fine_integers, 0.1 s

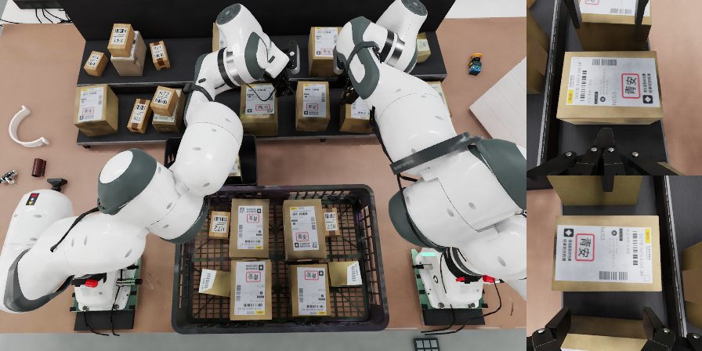R 509 -213 174, 1 28 -96, 100 -4 0, 79. L 515 -54 176, -1 -48 -88, -100 4 -1, 0. Camera -90 32 1040, 34 0 -94, -1 -100 -1
50883,-21302,17380,-21107,-20334,-2920,7862,51477,-5364,17565,19022,-19792,4891,2

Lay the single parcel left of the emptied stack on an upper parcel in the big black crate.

50804,-21315,16960,-21198,-20329,-2891,7913,51302,-5253,17857,18982,-19720,4938,0
